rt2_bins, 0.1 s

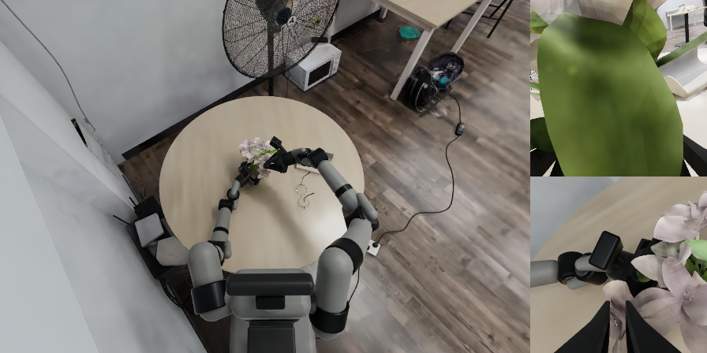R 537 16 189, 0 87 -49, 91 -21 -37, 12. L 607 50 73, 67 -74 5, -72 -66 -22, 69. Camera -82 -3 1201, 49 2 -87, 0 -100 -2

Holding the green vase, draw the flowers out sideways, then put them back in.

0 128 128 127 128 128 128 239 128 128 128 128 128 128 64
